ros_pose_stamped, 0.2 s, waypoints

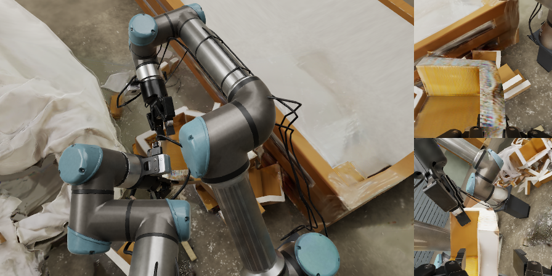R 499 -117 486, -88 34 -33, 44 29 -85, 60. L 375 -53 500, -6 -53 -85, -82 51 -26, 21. Camera 57 83 1257, 40 -32 -86, -62 -78 0
right_pose: {position: {x: 0.4989, y: -0.1172, z: 0.4859}, orientation: {x: -0.557, y: -0.597, z: 0.214, w: 0.536}}
right_gripper: {position: 0.0604}
left_pose: {position: {x: 0.3752, y: -0.0530, z: 0.4996}, orientation: {x: 0.440, y: -0.854, z: 0.229, w: 0.155}}
left_gripper: {position: 0.0211}

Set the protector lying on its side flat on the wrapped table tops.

right_pose: {position: {x: 0.5057, y: -0.1213, z: 0.4879}, orientation: {x: -0.558, y: -0.597, z: 0.214, w: 0.535}}
right_gripper: {position: 0.0601}
left_pose: {position: {x: 0.3753, y: -0.0529, z: 0.4994}, orientation: {x: 0.439, y: -0.855, z: 0.229, w: 0.156}}
left_gripper: {position: 0.0000}
